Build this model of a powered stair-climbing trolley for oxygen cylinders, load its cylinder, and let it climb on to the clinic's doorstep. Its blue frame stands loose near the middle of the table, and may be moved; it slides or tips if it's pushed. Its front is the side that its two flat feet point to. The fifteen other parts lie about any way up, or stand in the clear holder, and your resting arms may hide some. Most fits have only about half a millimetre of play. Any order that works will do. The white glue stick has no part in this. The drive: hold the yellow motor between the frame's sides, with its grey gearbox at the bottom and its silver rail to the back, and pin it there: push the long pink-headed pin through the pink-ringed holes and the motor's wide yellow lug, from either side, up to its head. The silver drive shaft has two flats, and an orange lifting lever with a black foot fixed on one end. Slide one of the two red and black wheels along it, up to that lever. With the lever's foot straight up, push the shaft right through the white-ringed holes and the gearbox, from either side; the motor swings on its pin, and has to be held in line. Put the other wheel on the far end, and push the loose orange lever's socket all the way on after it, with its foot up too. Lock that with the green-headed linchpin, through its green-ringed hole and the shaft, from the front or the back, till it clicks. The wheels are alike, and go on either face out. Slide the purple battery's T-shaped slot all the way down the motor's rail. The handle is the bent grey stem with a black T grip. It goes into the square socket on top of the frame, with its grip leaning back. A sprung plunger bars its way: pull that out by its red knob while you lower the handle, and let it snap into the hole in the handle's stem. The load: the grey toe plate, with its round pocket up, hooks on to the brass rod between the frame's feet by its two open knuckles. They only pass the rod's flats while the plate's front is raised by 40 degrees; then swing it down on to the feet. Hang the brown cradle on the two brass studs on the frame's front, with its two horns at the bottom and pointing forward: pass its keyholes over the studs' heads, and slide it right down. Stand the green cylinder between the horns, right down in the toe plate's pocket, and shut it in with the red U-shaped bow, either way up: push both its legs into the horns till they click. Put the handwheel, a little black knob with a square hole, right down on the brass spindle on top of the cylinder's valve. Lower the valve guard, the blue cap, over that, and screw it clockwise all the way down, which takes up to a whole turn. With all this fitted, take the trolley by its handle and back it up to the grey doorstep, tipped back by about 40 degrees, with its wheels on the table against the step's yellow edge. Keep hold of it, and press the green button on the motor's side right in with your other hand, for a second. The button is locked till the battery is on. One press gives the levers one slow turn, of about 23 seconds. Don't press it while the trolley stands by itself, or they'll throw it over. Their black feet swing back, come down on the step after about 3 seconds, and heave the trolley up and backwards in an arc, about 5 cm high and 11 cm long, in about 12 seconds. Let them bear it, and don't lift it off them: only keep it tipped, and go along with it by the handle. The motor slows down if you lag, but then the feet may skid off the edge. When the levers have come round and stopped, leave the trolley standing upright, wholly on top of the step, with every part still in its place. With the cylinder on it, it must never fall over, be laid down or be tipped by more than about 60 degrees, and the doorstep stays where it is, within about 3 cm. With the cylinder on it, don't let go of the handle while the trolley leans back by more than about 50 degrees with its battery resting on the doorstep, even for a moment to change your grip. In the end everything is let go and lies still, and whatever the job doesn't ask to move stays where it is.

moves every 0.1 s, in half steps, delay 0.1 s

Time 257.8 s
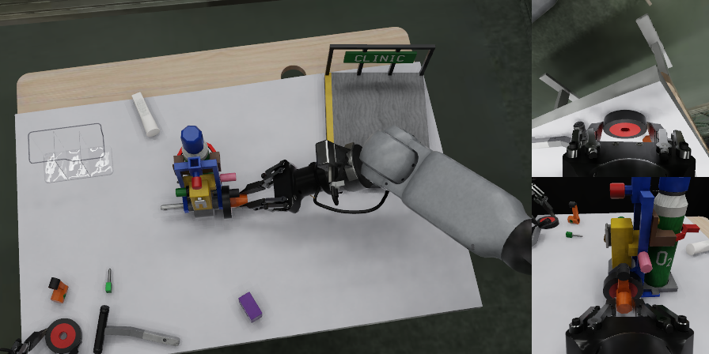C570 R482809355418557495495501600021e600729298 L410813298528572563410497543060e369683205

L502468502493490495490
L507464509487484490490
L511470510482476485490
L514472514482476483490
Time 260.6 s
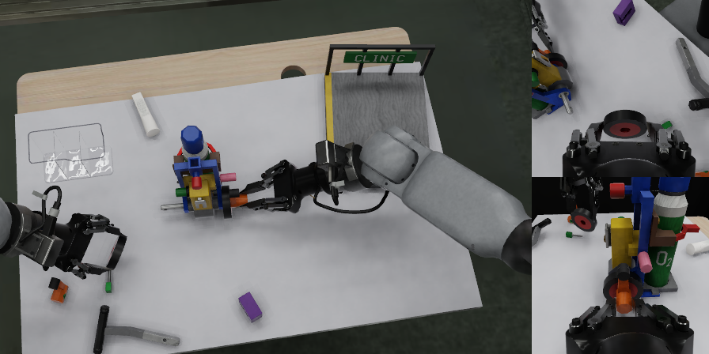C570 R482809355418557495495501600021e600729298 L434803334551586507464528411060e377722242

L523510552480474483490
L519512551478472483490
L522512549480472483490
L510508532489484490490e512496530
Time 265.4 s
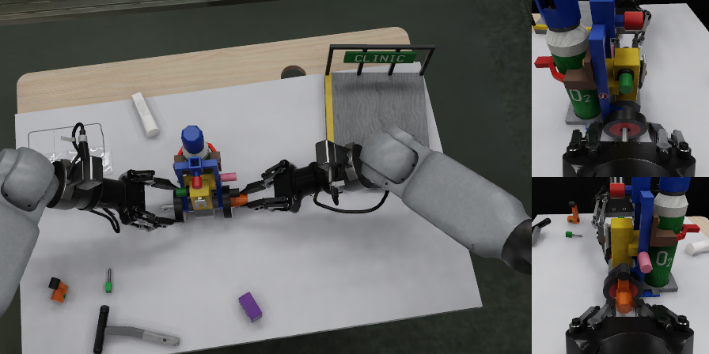C570 R482809355418557495495501600021e600729298 L459808354572569508508503400060e390729264

L500502498502502500510
L500500500500500500508
hold
hold
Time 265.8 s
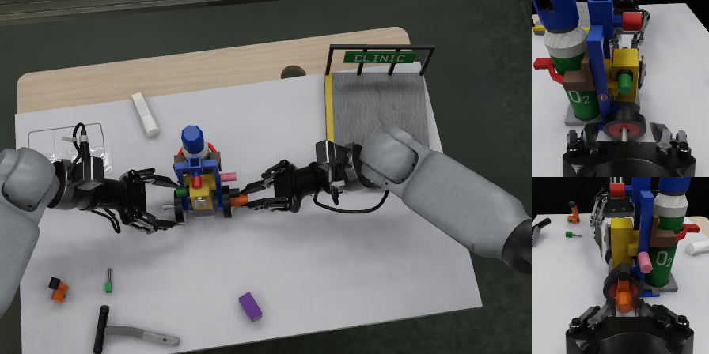C570 R482809355418557495495501600021e600729298 L459809354572569508508503400069e390728264

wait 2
L480482497
L460464495
L446456485499488494500
L445460473498476486500
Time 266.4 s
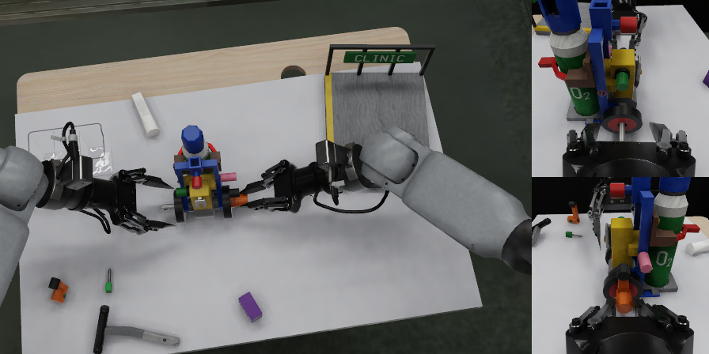C570 R482809355418557495495501600021e600729298 L453802352573568510511503401069e387726260

L463486473497484492500
L471492464497484492461
L471480458498474484461
L448490439494468485472
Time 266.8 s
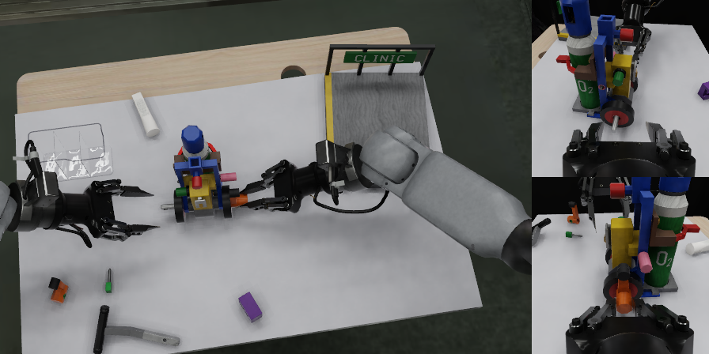C570 R482809355418557495495501600021e600729298 L445798346576561522528499404039e379723247

L454492435494470487491
L478494457497482494500
L478496455499482494500
L473490448499474490500
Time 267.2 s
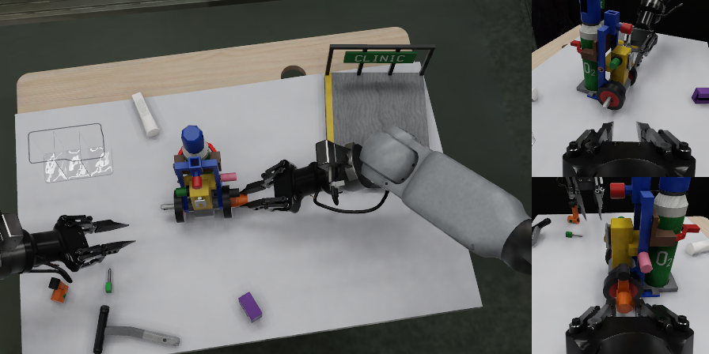C570 R482809355418557495495501600021e600729298 L439796337576555534544495411031e373717230

L468502449497480496500
L475500448497482496500
L469492447499474492500
L470502450497480496500
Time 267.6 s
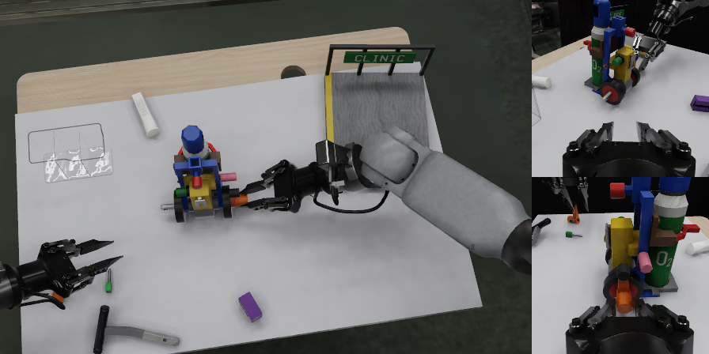C570 R482809355418557495495501600021e600729298 L431795328571552548560492420031e370708218

L475506446496480497500
L467500445498470498500
L473508448496480499500
L479508449498480498500
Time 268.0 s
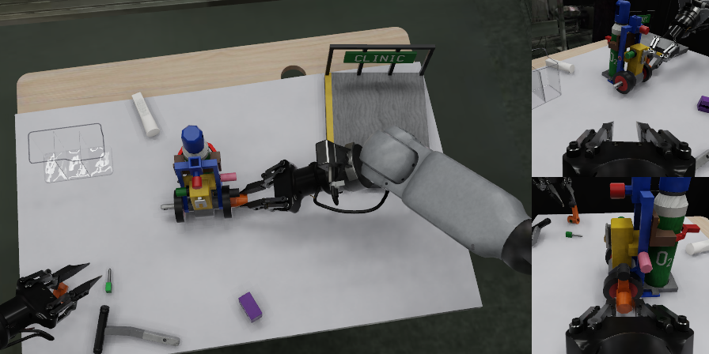C570 R482809355418557495495501600021e600729298 L425796318563552558572489431031e369695210

L462502451500468498500
L476510452496480499500
L481512461498482502500
L464506467503472506500
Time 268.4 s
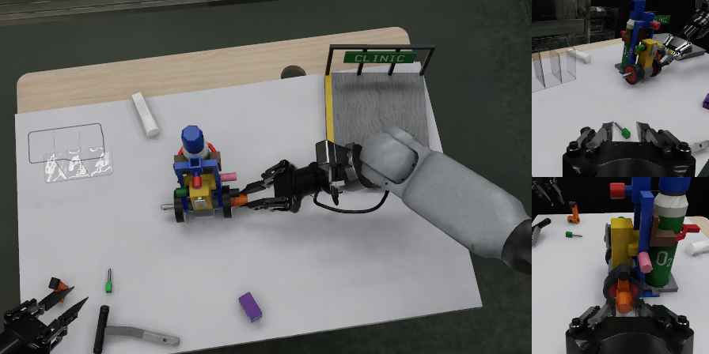C570 R482809355418557495495501600021e600729298 L418796312551551569583491445031e369686206

L474510464497480504500
L483512476499482504500
L471510488503478508500
L476514481501482506500
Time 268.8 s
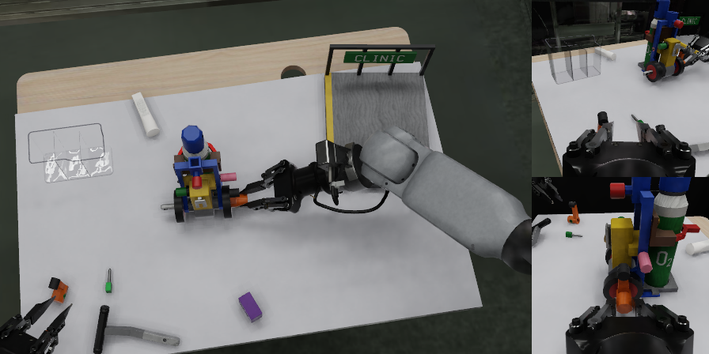C570 R482809355418557495495501600021e600729298 L411798308536552577592496460031e369682205

L483510494501486506500
L486510502501488506500
L493506507501492504500
L495508505501494504500
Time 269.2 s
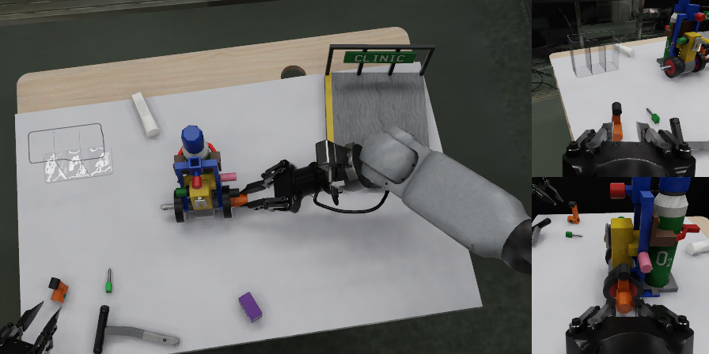C570 R482809355418557495495501600021e600729298 L408799308526553581595500469031e369682205

L493508505501494504500
L494508503501492504500
L492508503501492504500
L500506502
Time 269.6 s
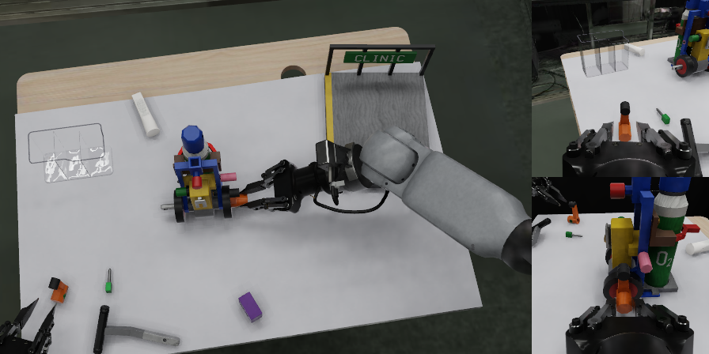C570 R482809355418557495495501600021e600729298 L405801310520552583597504475031e369684206

hold
hold
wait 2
L504508513
L509516523
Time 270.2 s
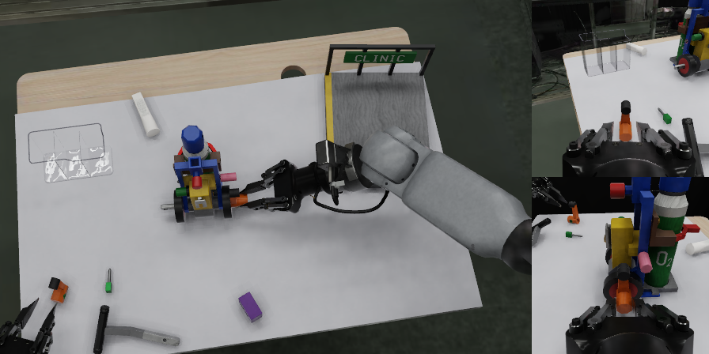C570 R482809355418557495495501600021e600729298 L406802310520553583597504475031e369686206

L503508523
L499506522
L501508522
L503506523
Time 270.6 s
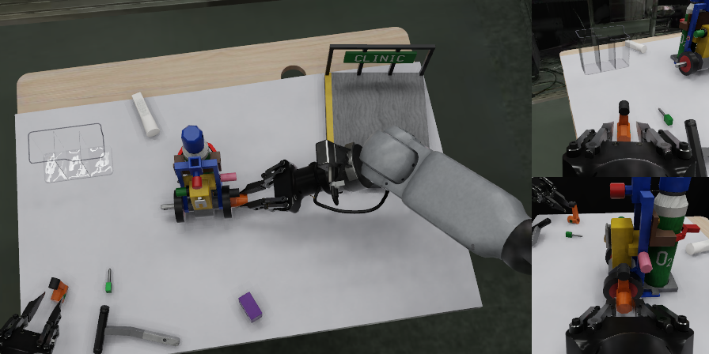C570 R482809355418557495495501600021e600729298 L408805314520553583597504475031e369690207

L500504516
L498504514
L498504516
L498504518
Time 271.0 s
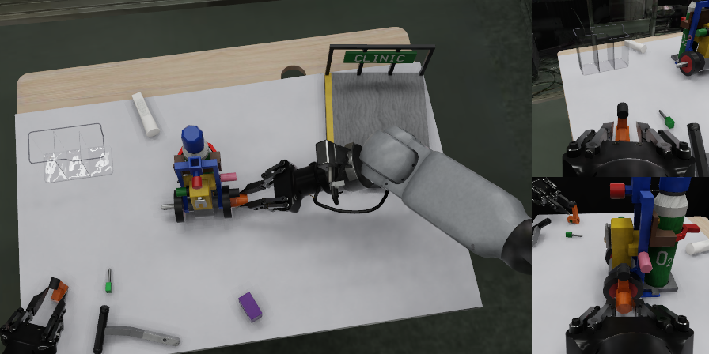C570 R482809355418557495495501600021e600729298 L408806316520553583597504475031e369693208

L500504516
L500504514
L497500510502498502470
L495498505502498502470
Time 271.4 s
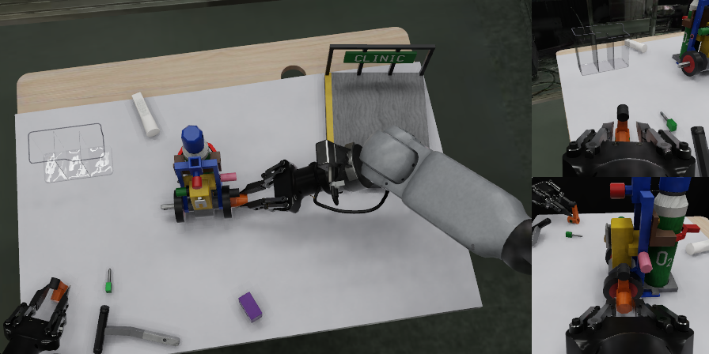C570 R482809355418557495495501600021e600729298 L408807319519553583597505475020e369695209

L500498502500500500481
L502498502500502500488
L502498502500500500488
L500498502500500500488
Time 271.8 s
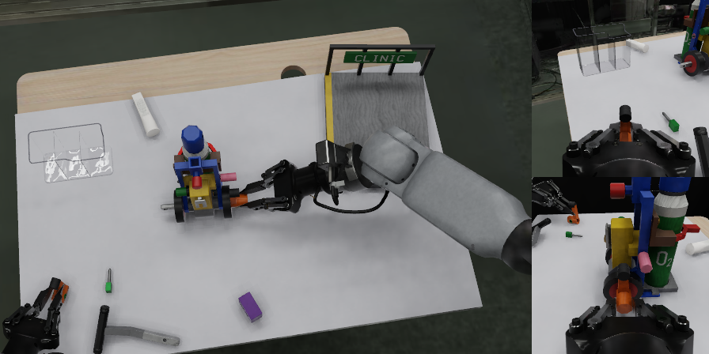C570 R482809355418557495495501600021e600729298 L408807319519553583597505475014e369695209

hold
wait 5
L500486500504504497490
L504472499509510493490
L505480505513518492490
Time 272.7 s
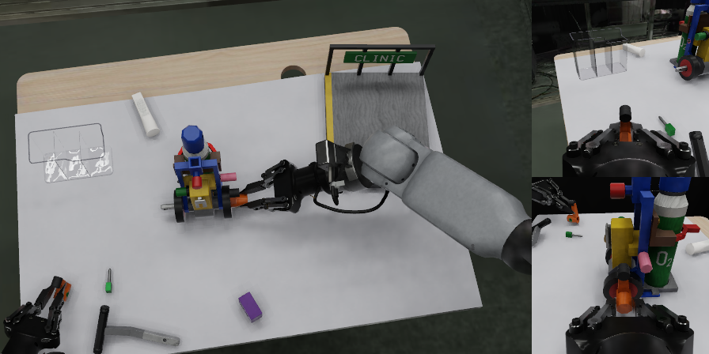C570 R482809355418557495495501600021e600729298 L410804319524549584596503471014e369696209

L512492514516526488490
L518498531514530488490
L518494547511532489490
L524486560509532493490
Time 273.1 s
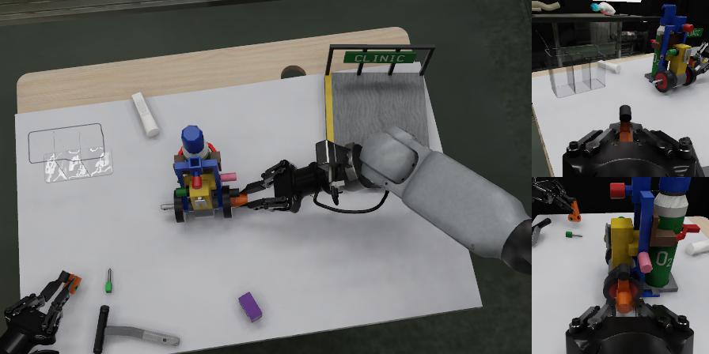C570 R482809355418557495495501600021e600729298 L416802323548538579586497450014e369701211

L526488564507532495490
L514490544504520497490
L514494546504520501490
L532498549500530500490
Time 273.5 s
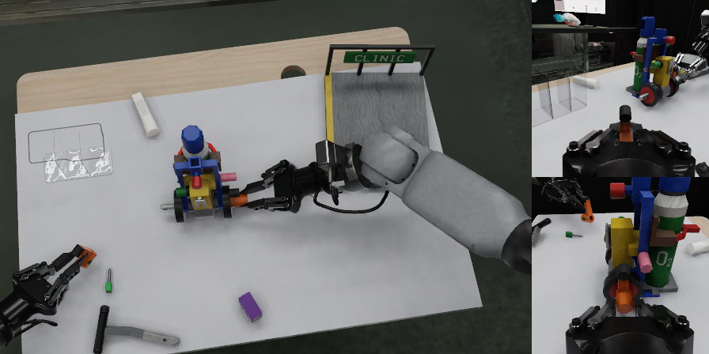C570 R482809355418557495495501600021e600729298 L421801332564535569574496433014e370711218

L522490547502520500490
L518492547504520503490e515546538
L534502545499532504490e524560560
L542494560501534504490
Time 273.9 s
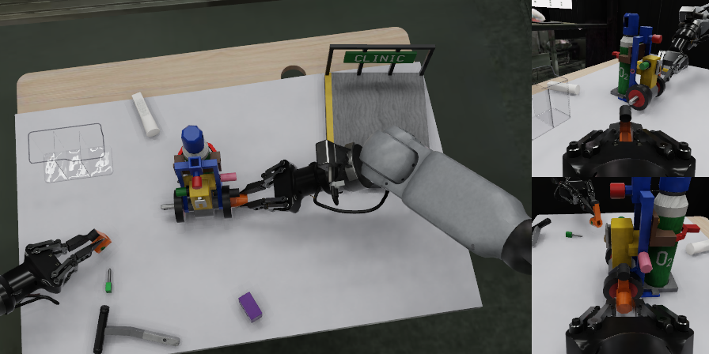C570 R482809355418557495495501600021e600729298 L429801340577535553558496419014e374721228

L537494559503534506490
L536502549503534510490
L533506541501532510490
L519504525501520506490
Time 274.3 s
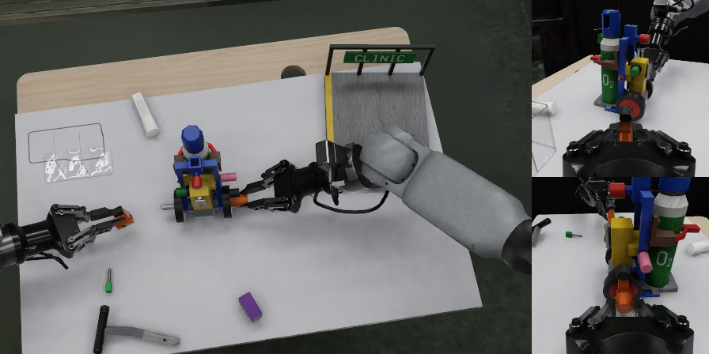C570 R482809355418557495495501600021e600729298 L438800349586540532535499406014e381729244

L515506520501516506490
L519514509501520510490
L526506516503520508490
L515504510501512504490
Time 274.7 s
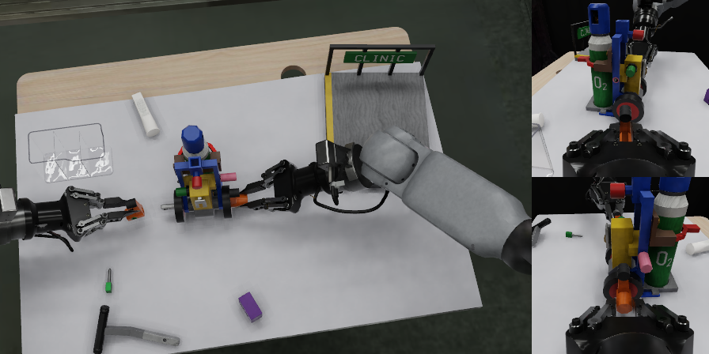C570 R482809355418557495495501600021e600729298 L442801352588544521522502403014e386730255

L509508505499510504490
L508510499499512506490
L514506504501512506490
L512506504501512506490
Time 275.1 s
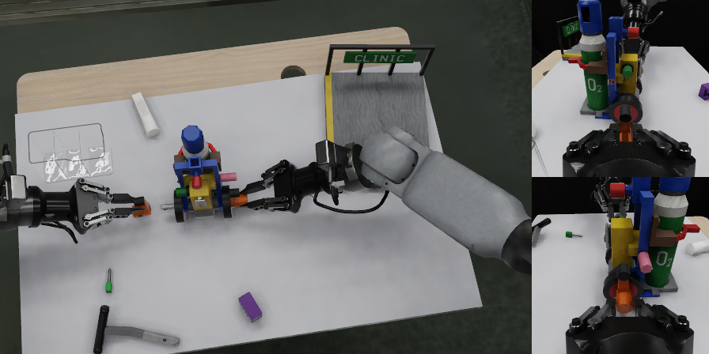C570 R482809355418557495495501600021e600729298 L445802352588546514514503401014e389731261

L514508502501512504490
L512508502501510504490
L506506501499506504490e506486519
Le500486512
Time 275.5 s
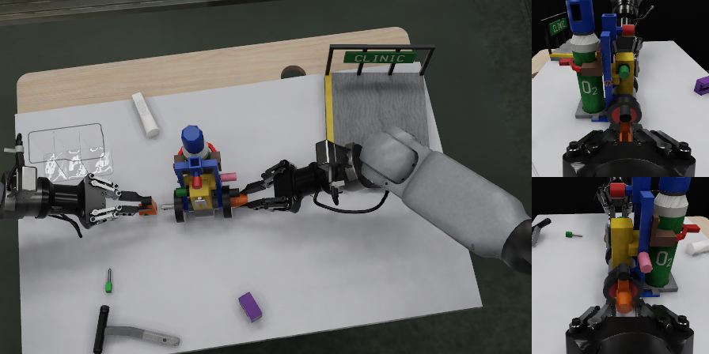C570 R482809355418557495495501600021e600729298 L447803353587548508507503400014e392730265

L496504499
L498504500
hold
hold
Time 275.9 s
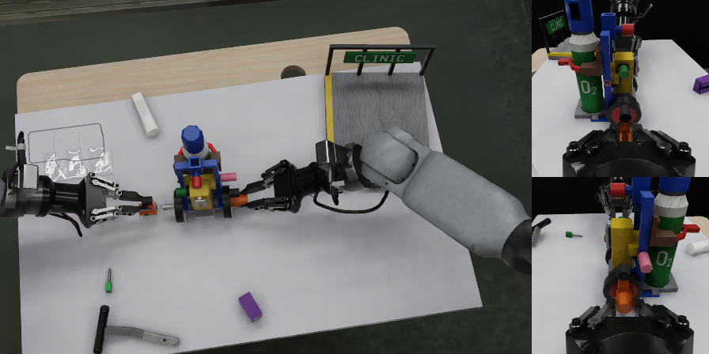C570 R482809355418557495495501600021e600729298 L447803353587549508507503400014e392729267

L504502501
L512500502502500498490
L512500500
L512502498
L512502500
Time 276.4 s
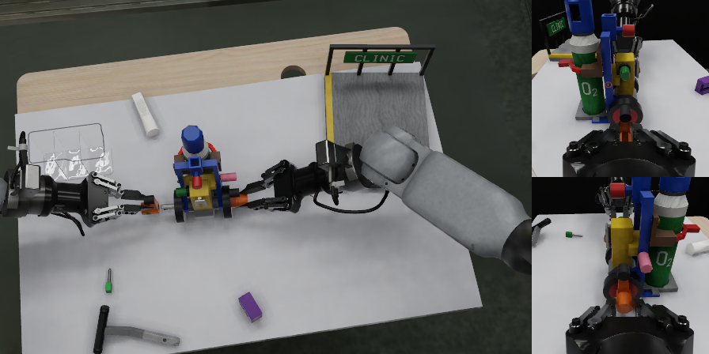C570 R482809355418557495495501600021e600729298 L448803353587548509507504400014e392729267

L516502498
L516502498e497488506
L520500499e497486506
L518500498
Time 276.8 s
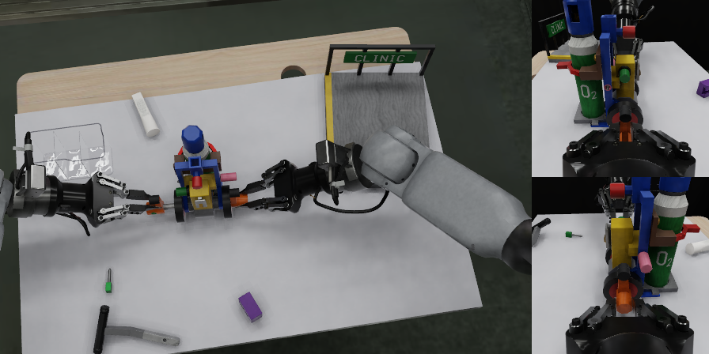C570 R482809355418557495495501600021e600729298 L451803353587548508507504400014e392728267

L514500500
L512500500
L514500500
L514500500
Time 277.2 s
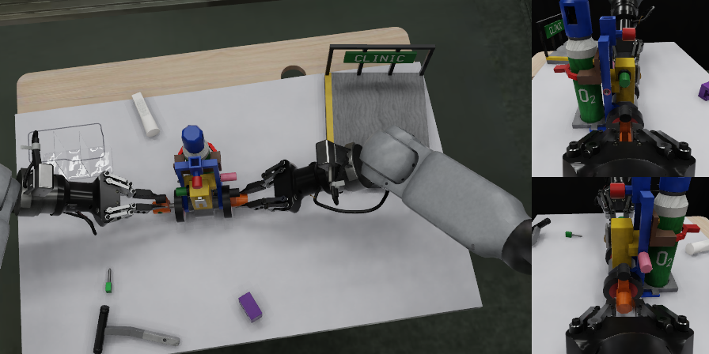C570 R482809355418557495495501600021e600729298 L454803353587548508507504400014e392727267

L514500500
L514500500
L514500500e497488506
L510500499e497488506
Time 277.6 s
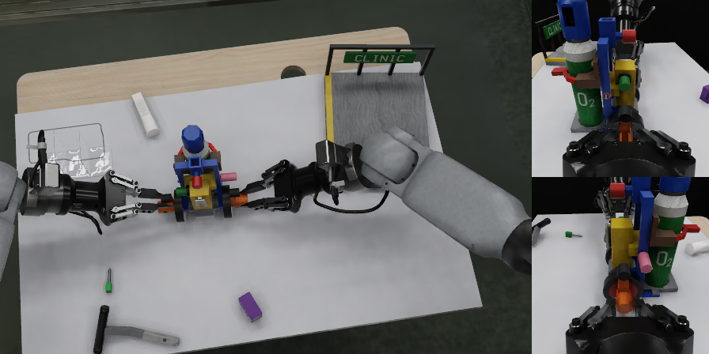C570 R482809355418557496495501600021e600729298 L455803354587548509508504400014e392727267

L506500499
L506500499
L506500499
L506500499
L506500499
L506500499
L506500499
L506500499500500500514
L506500499500500500512
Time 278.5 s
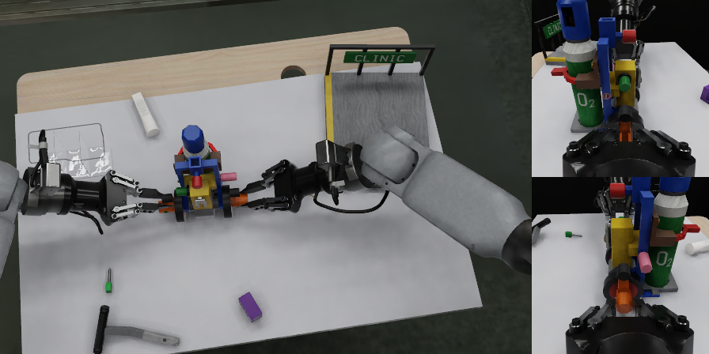C570 R482809355418557496495501600021e600729298 L456803354587549509508504400015e391726268

L506500499500500500509
hold
L503500496
L503500496
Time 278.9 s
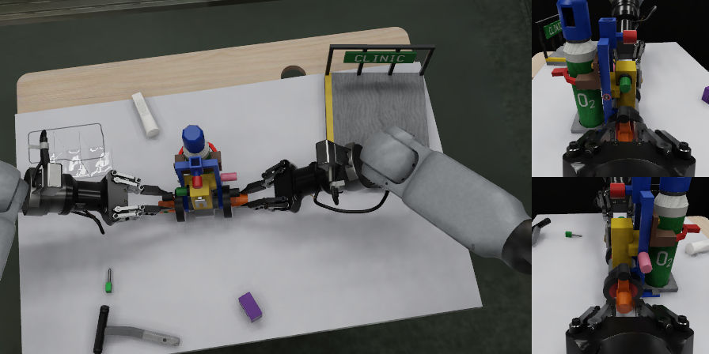C570 R482809355418557495495501600021e600729298 L456803354587549509508504400024e391726268

L503500496
L480488495
L457476492
L449478489495484505500
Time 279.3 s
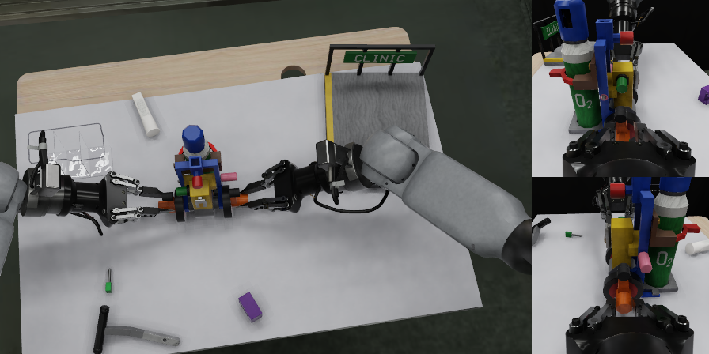C570 R482809355418557495495501600021e600729298 L453801352587548508507504400024e388724264

L453488486490468511500
L471496462488470513500
L482500453488472513500
L484500452488470513500
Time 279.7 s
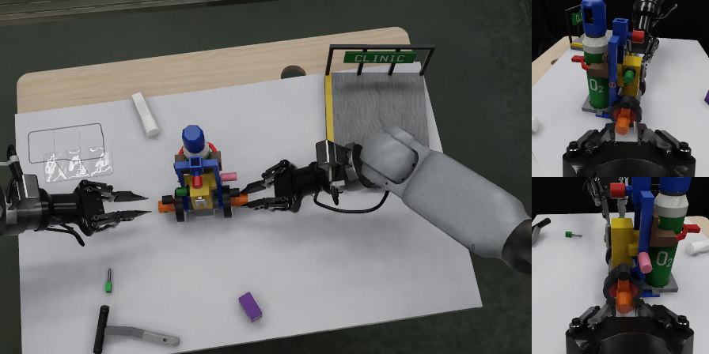C570 R482809355418557495495501600021e600729298 L444799349578557525531498405024e378717251

L482502451488470513500
L485504450487470510500
L486504452487470510500
L486506452488470513500
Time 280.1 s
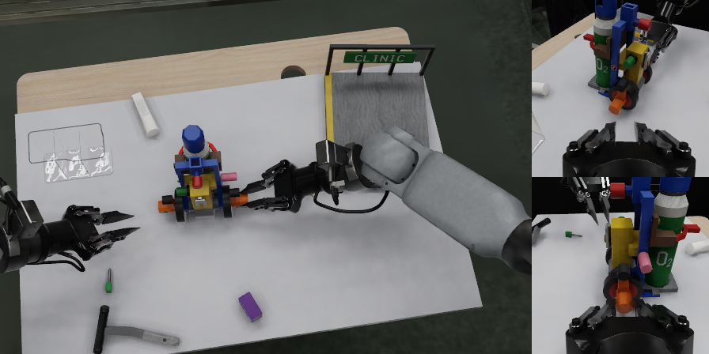C570 R482809355418557495495501600021e600729298 L439800341565567537554494416024e372710237

L488506452488470513500
L492506451489470511500
L492506455489470511500
L492506457488470513500
